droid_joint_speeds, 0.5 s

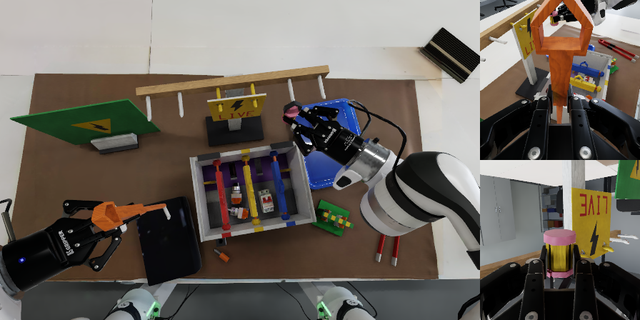R joints -4 -4 19 -120 112 141 59, 641 -120 357, 60 78 -16, -79 61 4, 30. L joints -73 -68 41 -146 20 143 19, 415 219 432, 43 -74 -52, -86 -51 2, 20. Camera 454 18 866, 15 -2 -99, 0 -100 2

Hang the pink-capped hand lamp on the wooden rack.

[0.00, 0.00, 0.00, 0.00, 0.00, 0.00, 0.00, 1.00, 0.00, 0.00, 0.00, 0.00, 0.00, 0.00, 0.00, 1.00]
